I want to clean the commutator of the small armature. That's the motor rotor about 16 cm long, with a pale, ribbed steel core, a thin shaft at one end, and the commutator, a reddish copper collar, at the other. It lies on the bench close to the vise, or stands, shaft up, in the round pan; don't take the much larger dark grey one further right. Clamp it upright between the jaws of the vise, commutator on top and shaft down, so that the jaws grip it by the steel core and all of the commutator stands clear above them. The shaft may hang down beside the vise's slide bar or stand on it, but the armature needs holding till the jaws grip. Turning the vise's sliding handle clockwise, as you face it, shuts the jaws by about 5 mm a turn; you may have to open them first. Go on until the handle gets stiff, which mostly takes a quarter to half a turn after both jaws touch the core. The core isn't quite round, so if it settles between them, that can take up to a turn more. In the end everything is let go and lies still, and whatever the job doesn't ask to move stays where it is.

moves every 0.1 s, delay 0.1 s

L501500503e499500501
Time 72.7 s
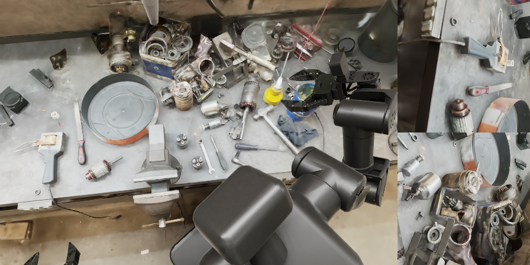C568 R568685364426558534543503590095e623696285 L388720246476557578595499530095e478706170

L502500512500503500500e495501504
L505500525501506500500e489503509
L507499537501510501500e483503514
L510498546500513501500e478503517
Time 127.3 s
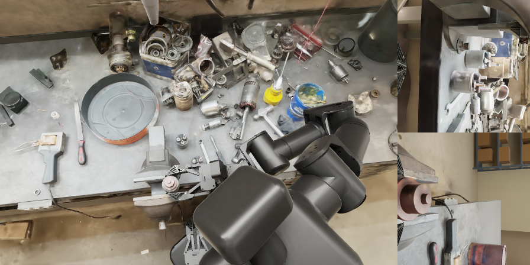C568 R473705287405528490489500599051e614679329 L497749268491521597599495510002e445689169

L495509498
L494511498
L493512497
L500500500500500500500
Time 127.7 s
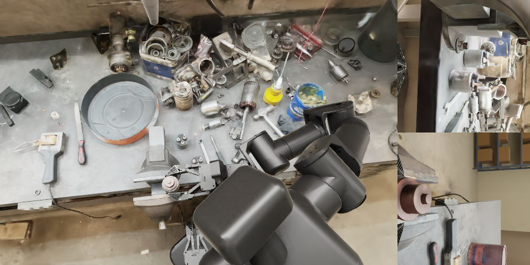C568 R473705287405528490489500599051e614679329 L497749268492519598599493509002e445689169

hold
hold
hold
hold
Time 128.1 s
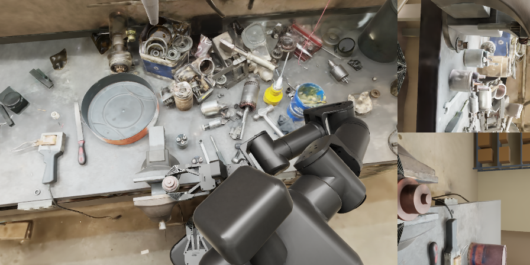C568 R473705287405528490489500599051e614679329 L497749268492520598599493509002e445689169

R500500499500499500530 L501498494
R500500499500499500530 L503496489
R501501499500499499527 L505495486
R502505501500500498513 L505494486
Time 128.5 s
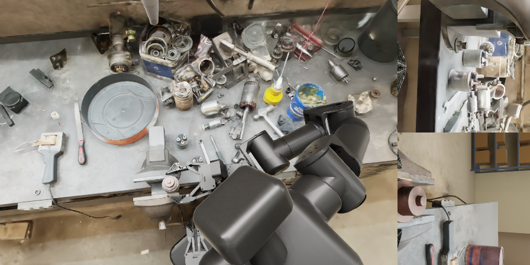C568 R473704286404527489488500599072e614679329 L498748266491519598599493510002e445689168

R501504501 L505494486
R501504501 L505494485
R501503501 L505494485
R501502501 L504496488
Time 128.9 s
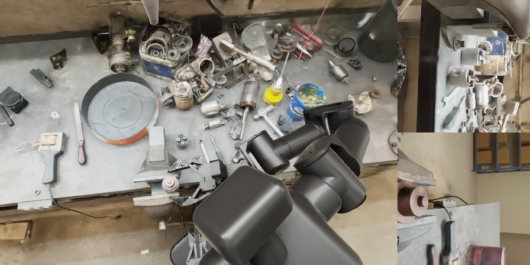C568 R473705286405528488488500599081e614679329 L500745261491519598599493510002e445687166

R504499501 L503495488
R507495501 L502492487
R508492500 L502492486
R509492501 L501492487
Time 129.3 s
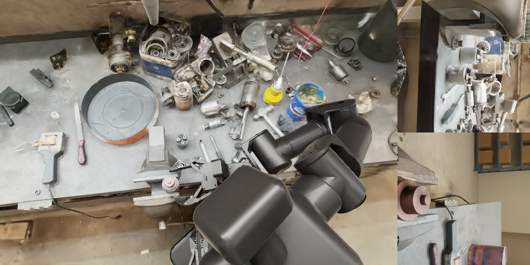C568 R475704287405528489488500599081e615677330 L501742257491519598599493510002e445684164

R509493501 L501492487
R507495500 L501494489
R507494500 L501497494
R508492500 L501499497
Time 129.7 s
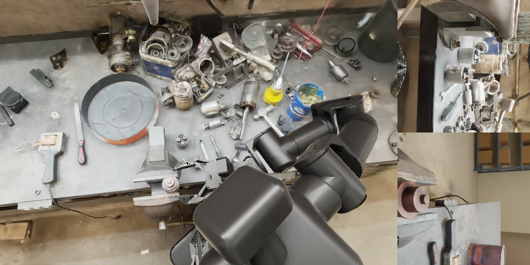C568 R478702287405528489488500599081e618673330 L501739253492520598599494510002e444682162

R508492500
R508494500
R507494500
R506495500
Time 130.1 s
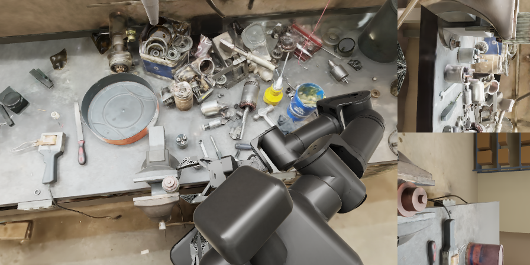C568 R481699288405528489488500599081e620668331 L501739253492520598599493510002e444682162

R505495499
R504496499500500500505
R504496499500499501505
R504495500e502489504
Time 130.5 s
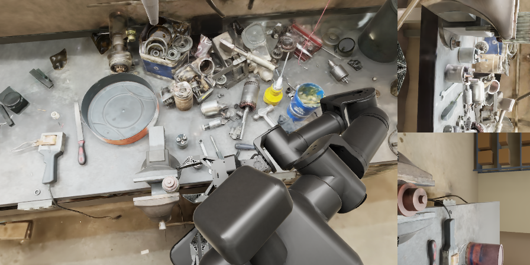C568 R483697288405528489488500599082e622665332 L501739252492520598599494510002e444681161

R505498500
R503497501
R503496499
R503496499
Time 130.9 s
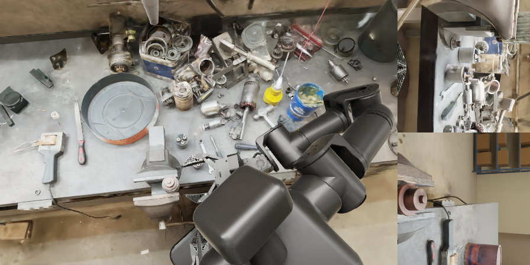C568 R484697288405528488488500599085e623661333 L501739252492520598599494510002e444681161

R502496499
R502497499
R502497499
R502497500
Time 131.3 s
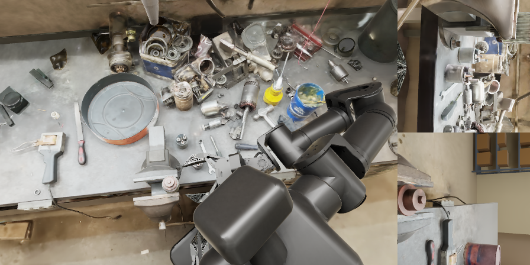C568 R485696288405528488488500599085e623659333 L501739252492520598599494510002e444681161

R502497500
R502497499
R502497498
R502497498
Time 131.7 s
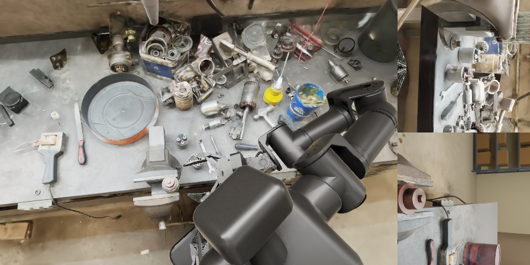C568 R486695289405528488488500599085e624658333 L501739252492520598599494510002e444681161

R503497499
R503497499
R502498499
R501498499
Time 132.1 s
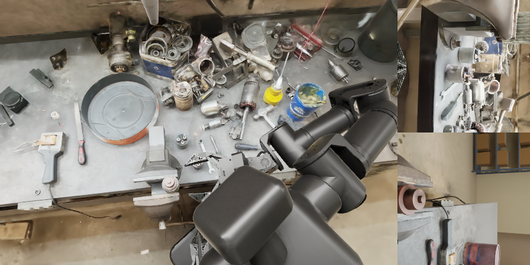C568 R487694289405528488488500599085e625656333 L501739252492520598599494510002e444681161

R501498499
R500498499
hold
hold
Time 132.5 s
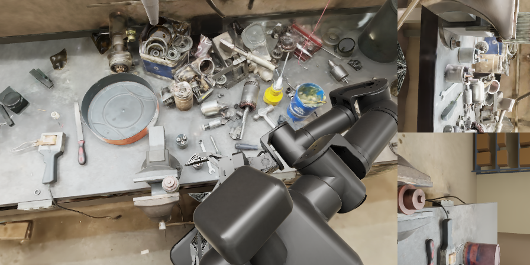C568 R487694289405528488488500599085e625655333 L501739252492520598599494510002e444681161

hold
hold
hold
hold
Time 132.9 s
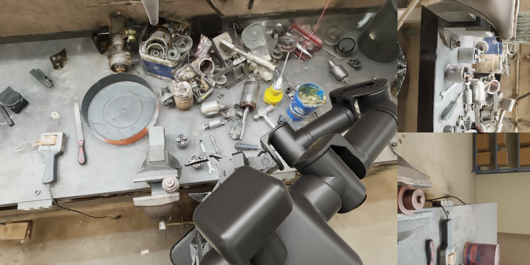C568 R487694289405528488488500599085e625655333 L501739252492520598599494510002e444681161

hold
hold
hold
hold
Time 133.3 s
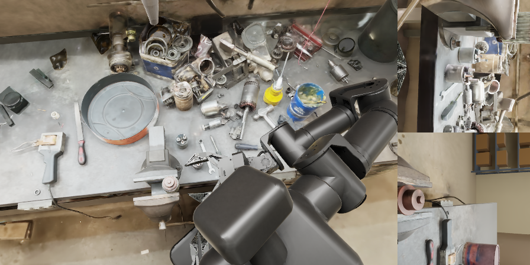C568 R487694288405528488488500599085e625656333 L501739252492520598599494510002e444681161

hold
hold
hold
hold
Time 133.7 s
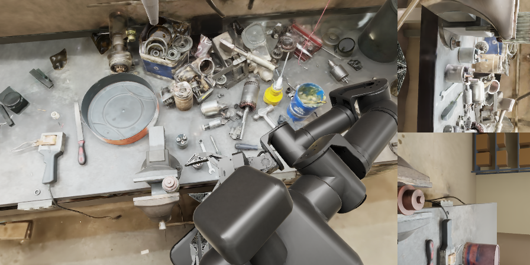C568 R487694288405527488488500599085e625656333 L501739252492520598599494510002e444681161

done
